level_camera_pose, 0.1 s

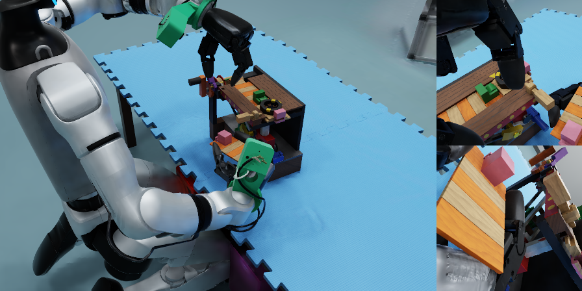R 18 513 666, -64 -25 73, 75 2 66, 48, tips 3 57 128, 0 114 121, -42 46 51. L 7 415 742, -10 97 -21, -78 5 63, 50, tips -8 -57 130, -9 -116 125, -46 -48 60. Camera 655, 0 62 79, 100 0 0
R505628417436475573575502566048t500500500i500500500m500500500 L502604436490597479422505563050t500500500i500500500m500500500

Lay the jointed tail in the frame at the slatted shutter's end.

R514626413446475580583500556000i500501500 L505600439494599485420504560057
